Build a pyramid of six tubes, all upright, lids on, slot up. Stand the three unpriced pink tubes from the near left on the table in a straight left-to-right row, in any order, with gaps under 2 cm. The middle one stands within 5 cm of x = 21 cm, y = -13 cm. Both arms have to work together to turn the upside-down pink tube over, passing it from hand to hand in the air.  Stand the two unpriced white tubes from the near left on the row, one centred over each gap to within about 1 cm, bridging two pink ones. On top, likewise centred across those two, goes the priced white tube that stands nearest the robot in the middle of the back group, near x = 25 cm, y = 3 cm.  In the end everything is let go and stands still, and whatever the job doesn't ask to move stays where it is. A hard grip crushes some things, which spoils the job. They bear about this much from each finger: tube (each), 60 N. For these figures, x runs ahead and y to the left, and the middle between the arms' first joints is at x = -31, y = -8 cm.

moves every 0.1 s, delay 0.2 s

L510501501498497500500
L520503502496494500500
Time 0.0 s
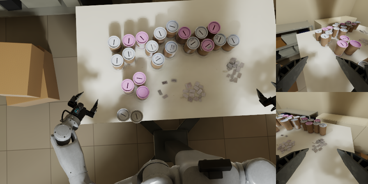C585 R659828287467556576591498541082e681751173 L435829275536557574590501456082e449769162

L537505503494489500500
L548507504492486500500
L561506504491485500500
L564507504490483500500
L567505506490484499500
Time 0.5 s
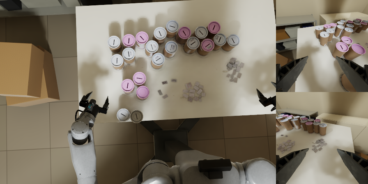C585 R659828287467556576591498541082e681751173 L449832277520566572597498475082e452772157

L567505507491484499500
L567505508490484500500
L572506508489483501500e470475581
L572506508488482502500e483505589
L564509499484482505500e513546587
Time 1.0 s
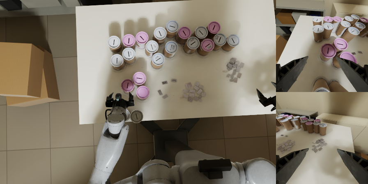C585 R659828287467556576591498541082e681751173 L478836280501577564600494507082e453782166

L556507500486484503500e527558574
L558502504490489501500e528546571
L543496507496496500500e518523548
L519494507
L502498502
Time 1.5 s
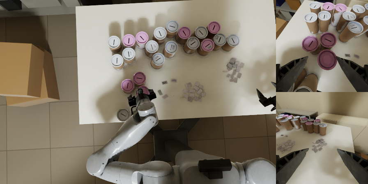C585 R659828287467556576591498541082e681751173 L500840281484587547595501531082e455794194

hold
hold
L501510501
L500519501
L501532499
L501539498e500500497
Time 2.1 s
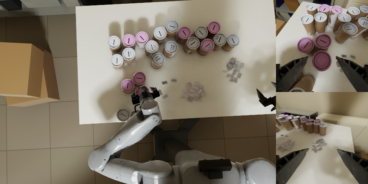C585 R659828287467556576591498541082e681751173 L502840282484586548595500531082e456795198

L501535496e499499499
L496525497
L496513499499500501476
L498506498499500500476
L500501500500500500487
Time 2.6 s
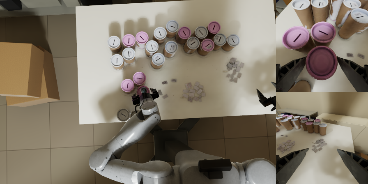C585 R659828287467556576591498541082e681751173 L502855282485586548595500531077e457796196

L500501500500500500490
L500501500500500500490
L500501500500500500490
R491498501499499504500 L505491499
R482496502498498507500 L509481498
R467492505496497512500 L519461500501501498490
R456489507495496517500 L524448501502502497490
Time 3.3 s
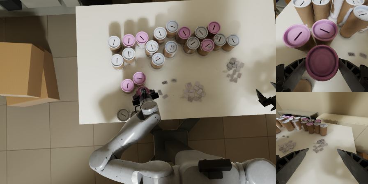C585 R657828287464556575591502542082e681751173 L503854281484587547595501531070e456796196

R448487508494495520500 L529447508507505488490e489481511
R445487507493494521500 L529454512510506481490e481471497
R444487507494494522500 L515467512510506480490
R446488507494494522500 L512477511510507478490
R447489506493494522500 L507484508508506479490
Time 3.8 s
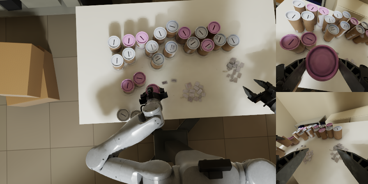C585 R634822290442547566581536546082e683754181 L517833283507584554595477523070e453790199

R447489506493494522500 L507486508508506479490
R447490506493494521500 L508487509508506479490
R447490506493494521500 L508489508507506479490
R446490505493494522500 L509489508508507478490
R446491505493494522500 L509488509508507478490
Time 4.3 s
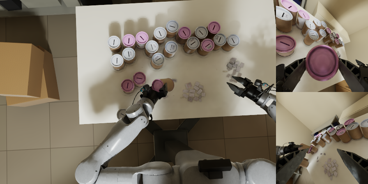C585 R608815294421526556555570545082e683758197 L527822289548561563577436504070e446776188

R444491504493493522500 L510489509508507478490
R443491504492493521500 L514486510508506476490e515540497
R445492504493494520500 L516486509507506476490e520546500
R448491503494495519500 L516483511508507475490
R459495501495495514500 L516482512509507476490
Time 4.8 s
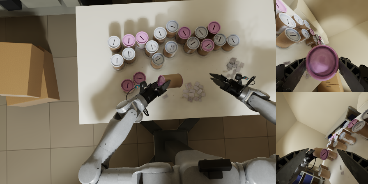C585 R582809298412498547518591538082e678764218 L533815293575525561543411483070e449784186

R470497500497496510500 L515483512508506477490
R485499501498498505500 L513486509506505482490
R494501500 L510490508504503487490
L505493504503501494490
L502497502
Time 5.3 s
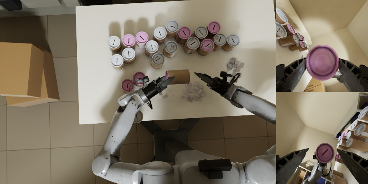C585 R567806299411483542498594533082e670770230 L541807297584487553505405469070e460801191

L500498501
L500498500
L501498500
L501498500
L501498500
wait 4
R491499501
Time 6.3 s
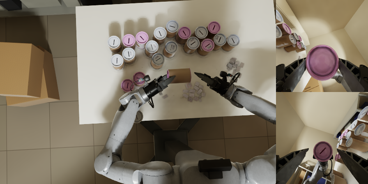C585 R567806299411483542498594533082e670771231 L542806298584484552502406467069e462803192

R482499503
R469498500
R461499498
R465498495
R473498496
R486499498500500500477
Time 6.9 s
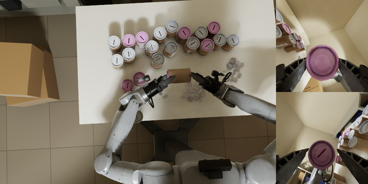C585 R555806300411484543499594533082e666773236 L542806298584484552502406467069e462803192

R494499498500500500477
R499500499500500500487
R499500499500500500490
R499500499500500500491
R499500499500500500491
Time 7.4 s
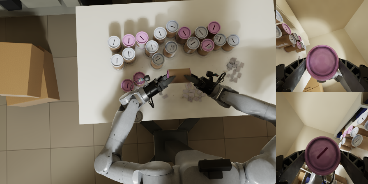C585 R550806299411484543499594533069e663774238 L542806298584484552502406467069e462803192

L500500500500500500514
L500500500500500500514
L500500500500500500510
hold
hold
hold
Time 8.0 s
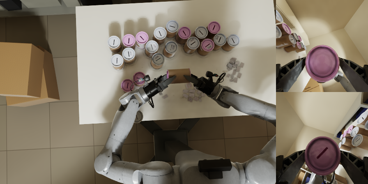C585 R550806299411484543499595533069e663774238 L542806298584484552502406467082e462803192

hold
R512500501 L488500499
R524500502 L476500498
R533509507503498492490 L461509499501502508500
R536517512506496484490 L454515500503505516500
R532521517508496478490 L461517504505506523500
R524522517510495475490 L472519505506506526500
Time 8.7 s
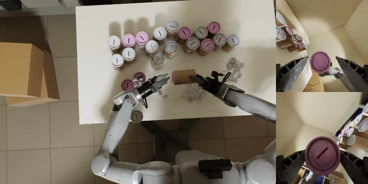C585 R558809299408489539504594535069e667772235 L532807296587487548506407465082e459799192

R519520516510494475490 L479518504507507527500
R519520516509494475490 L478518503507508527500
R518520515509494475490 L478515503507508527500
R517519515510494476490 L478516504506507527500
R515518514510493476490 L479515504507507526500
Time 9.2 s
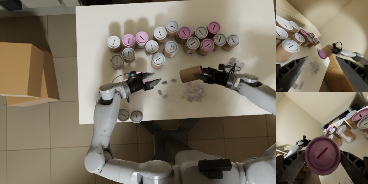C585 R569822305408527529539577551069e669764235 L521818298590523537540423450082e453789199

R516519514509493475490 L479515503507508526500
R515518514509493475490 L479515502507508526500
R515518514509493476490 L479514503507508526500
R515519514509493476490 L479516502506508527500
R515521514509493475490 L479515502506507526500
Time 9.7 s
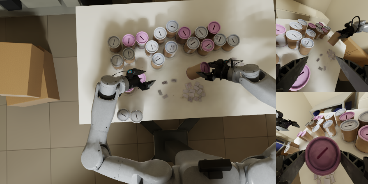C585 R578834311425561526559544567069e666758239 L511827299575559530561456435082e451782204

R515520513509493476490 L480515502507507525500
R514520512508493477490 L479516502507507525500
R511516510506494482490 L483512501504506519500
R507511507504496487490 L486508500503504513500
R504505505502498494490 L491504500502501507500
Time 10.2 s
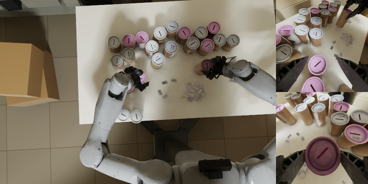C585 R587846317454584529561507579069e660754245 L503836301546583530563493422082e450778208

R500500502 L494502499
R500498502 L494501499
R500498501 L494501499
R501499501 L494501499
R501499501 L494501499
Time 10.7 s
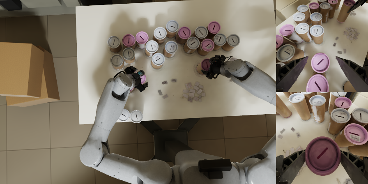C585 R588848318459587530559500581069e657753247 L501837301540586531561500421082e450777208

L496501499
L497501499
hold
hold
hold
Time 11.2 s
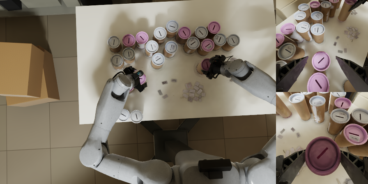C585 R588848318459586530559500581069e657753247 L500837301539586531561500421082e450777208

hold
R499506501 L498509501
R499513501 L497518501
R499517499 L498532500
R499516498 L504540500
R499510498500500499514 L506536498
R499506498500500499514 L506527499
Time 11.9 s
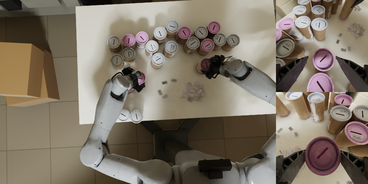C585 R588852319459586530559500581069e656755248 L497846301538587532562502421082e450779207

R499503498500500500511 L505514501499501499477
R499502498 L505506500499501499477
R499502498 L505500501500501499487
R499502498 L505499501501500499490
L505499501501500499490
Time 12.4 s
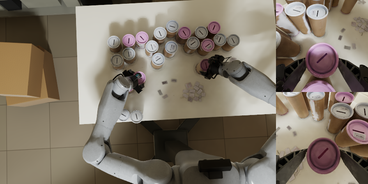C585 R588854319460586531560499580082e656756248 L497855300539587530562500421069e452782208

L504500501500501499490
L503500501
L502500501
L502500501
hold
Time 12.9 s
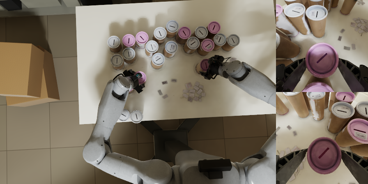C585 R588854319460586531560499580082e656756248 L498855301539587531561500421070e452782209

hold
hold
hold
R505490497 L506490497
R509480493 L512480494
R523464488 L527469495
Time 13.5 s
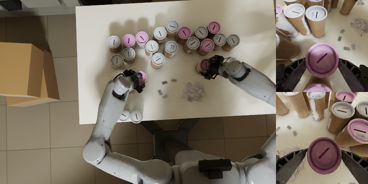C585 R588854318460586530559499580082e657755247 L499855301540587530561500421070e452783209

R533455482 L537464497
R544457480 L554475508
R548463478 L565490518
R541474482 L571497521
R530480488 L569498522
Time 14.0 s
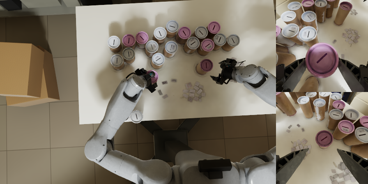C585 R601837309460587529558499581082e669748234 L518843301539587531562500422070e455784214

R516490495 L567498522
R507496500 L564498522
R502499500 L562502522
L561505521
L543514513
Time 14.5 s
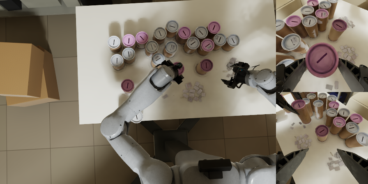C585 R611831304460586531559499580082e676748223 L552843312540586531562500421069e471785236

L526519506
L507515503e508496506
L502506500e501493504
L497499502
L497500502
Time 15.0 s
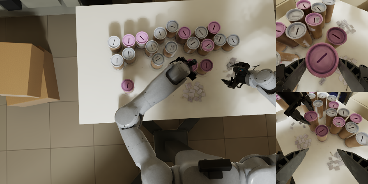C585 R611831304460586531559499580082e676748223 L568849316540586530561499421069e485785245

L497501501
L497500501
L498500501
L498500500
L498500500
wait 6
L504507499
L509514498
L511517497
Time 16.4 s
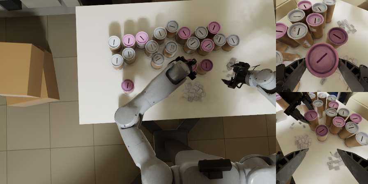C585 R611831304460586531560499580082e676748223 L567849317540587531561500421069e485784245

L512515497e507497505
L507509499500500500514e503492506
L504503500501500501514
L505499500501501500510
L506499498
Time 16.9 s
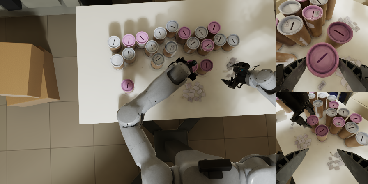C585 R611831304460586531560499580082e676748223 L569855317539587531562500422076e487784246

L505499498
L505500499
L504500499
L502500500
hold
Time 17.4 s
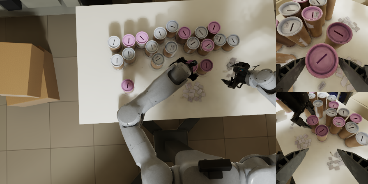C585 R611831304460586531560499580082e676748223 L569855316539587531562500421082e487784246

hold
hold
hold
L496491496
L492482493
R489501503500502500500 L476470490
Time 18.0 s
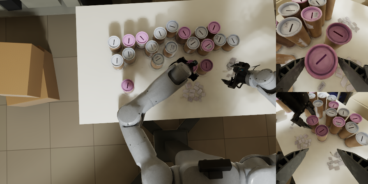C585 R611831304460586531560499580082e676748223 L570855316540587531561500421082e486783246

R478502506500504500500 L463465487e461476488
R457504509499506500500 L448474487501497500500e454472480
R444505512499509500500 L436486488501497501500
R433506512499509500500 L431495486500497502500
R431508512499510500500 L432496486500497501500
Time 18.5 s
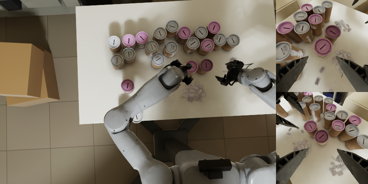C585 R601831309463586535568499573082e671748230 L557842309541586531561499421082e472776240

R430507513500510500500 L433497485500497501500
R429507514499510500500 L431497485500496501500
R428507514499510500500 L432496485500496501500
R428507514500510500500 L431497485500496501500
R427507513500510501500 L432497484500496501500
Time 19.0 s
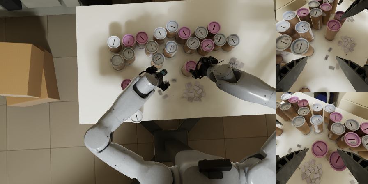C585 R569833317472587542583499556082e650750251 L526840301539586532563500423082e454767222

R428506513500511501500 L432497484500496501500
R430506512500511500500 L436496485500496500500
R431506511499510500500 L437497486500496501500
R445505507499507501500 L451498489500496501500
R459504504500505501500 L463498492500497500500
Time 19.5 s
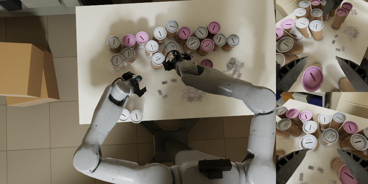C585 R538836327482587547593499537082e619757263 L495838294538586533566500425082e445761204

R479503501 L480499495
R491502499 L489499498
R498501499 L496499499
L496500499
R499501499 L496500499
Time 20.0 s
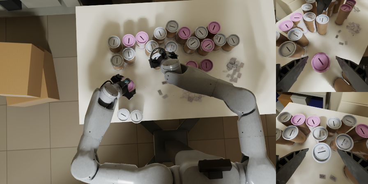C585 R524837329485586548595499531082e602761262 L484838291538586534567500426082e444759197

R499501499 L496500499
L497500499
L498500499
hold
hold
hold
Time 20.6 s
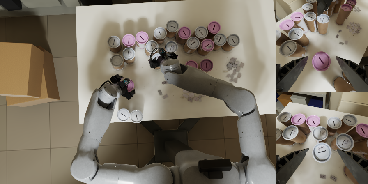C585 R524837328485587548595500531082e601761262 L483837291537586534568500426082e444759197

hold
R499505500500505500500 L498509500
R498509500500510500500 L496519499
R496527497499506500500 L497533499
R497543497 L503541500
R501543498 L505536499
R501534498 L505527499
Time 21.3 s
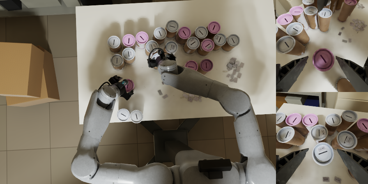C585 R523844329488586549597501522082e598765261 L481846291537586535568501427082e444760198

R500517499500500500477 L504514501499500500477
R500507499500500500477 L504506500499501500477
R500501500501500500487 L504502501500501500487
R500500500501500500490 L504501501500501500490
R500500500500499499490 L504501501500501500490
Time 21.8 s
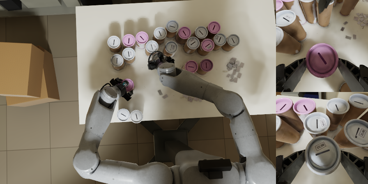C585 R524855328489587549598501522070e595771259 L481855291536587534569500427069e445763201

R501501500500500499490 L504501501500501500490
L504501501
L504501501
L502501500
L502501500
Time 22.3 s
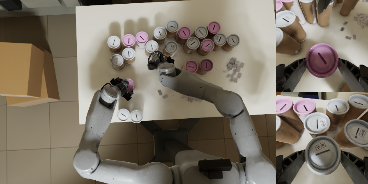C585 R524855328489587549598500522070e595771259 L482855291536587534568500427069e445763202

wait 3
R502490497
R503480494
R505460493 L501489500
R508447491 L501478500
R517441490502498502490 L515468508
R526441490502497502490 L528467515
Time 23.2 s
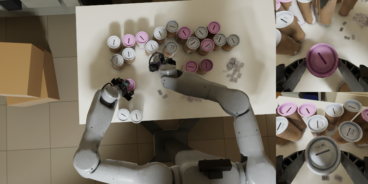C585 R526846324490587548598499522070e601766261 L483853290537587533567499426069e445763202

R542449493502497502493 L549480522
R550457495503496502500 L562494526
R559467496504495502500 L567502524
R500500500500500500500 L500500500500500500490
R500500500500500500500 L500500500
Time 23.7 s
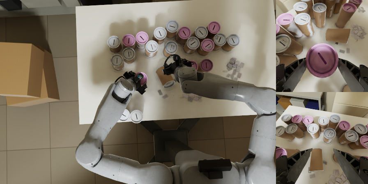C585 R542823318485585550596500529060e623754262 L503845299536587534569500427069e447764209

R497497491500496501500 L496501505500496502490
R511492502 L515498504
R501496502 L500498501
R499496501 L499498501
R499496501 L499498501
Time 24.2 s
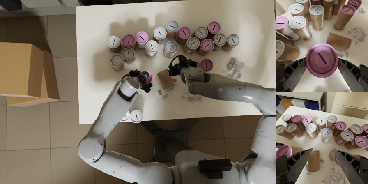C585 R545823317484585550595500530060e630752261 L506846300535587534569500427069e449765213

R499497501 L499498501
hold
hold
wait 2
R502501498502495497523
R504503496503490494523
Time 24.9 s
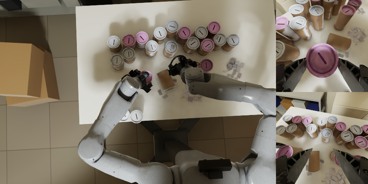C585 R545822317484585550595501530060e630752261 L506846300535587534569501427069e449765213

R508506491505483490513
R511506488506478487500
R513508486507475485500
R513507487508474485500
R512509485508474484500
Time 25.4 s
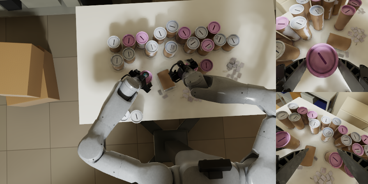C585 R548824313482584552581483555082e633749260 L506846300535587534569501427069e449765213

R511509486508475484500
R510509485507475484500
R509509486508475483500
R508509486508474483500e491472497
R506510486508474483500e485467497
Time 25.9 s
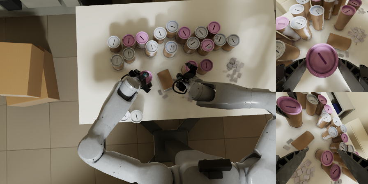C585 R553828306481581555538454580082e636744258 L506845300535587534569501427069e449765213

R504507489510474482500
R502508487509474482500
R500510486509474482500
R500510486509474482500
R498511485509474482500e461475496
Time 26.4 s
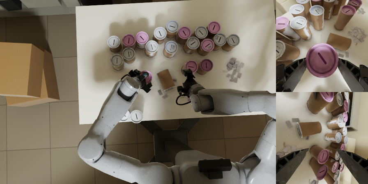C585 R555832300479578558483438577082e628732257 L506845300535587534569501427069e449765213

R497511487509474482500e456477495
R496512487510474481500
R495512487510475481500
R494513486509475480500
R492513487510475480500
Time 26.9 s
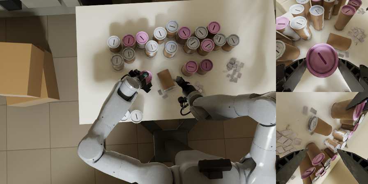C585 R554838294476575561434441547082e610722255 L506845300535587534569501427069e449765213

R491513488510475480500
R491514487510475480500
R489513488511475480500
R488514488511475480500
R487514489510476480500e463512484
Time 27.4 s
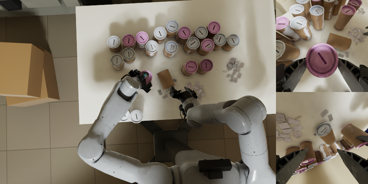C585 R549844288475573563406465503082e587721249 L506845300535587534569501427069e449765213

R488513490510477481500e482516497
R490511491507484487500
R493510491504489491500
R495506494502494495500
R498503497
